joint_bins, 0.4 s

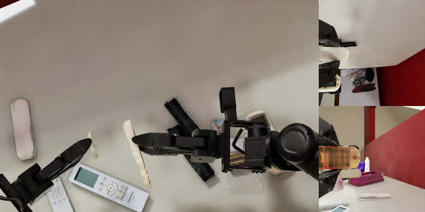R joints 1 -33 29 -87 -99 37 31, 353 -12 193, 42 91 0, 0 0 -100, 44. L joints -6 35 -15 -85 91 57 -12, 397 82 151, 33 -87 -37, 0 -39 92, 28. Camera 154 16 1181, 25 -10 -96, -38 -92 0

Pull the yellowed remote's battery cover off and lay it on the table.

128 128 128 128 128 128 128 0 118 125 126 111 126 128 195 61
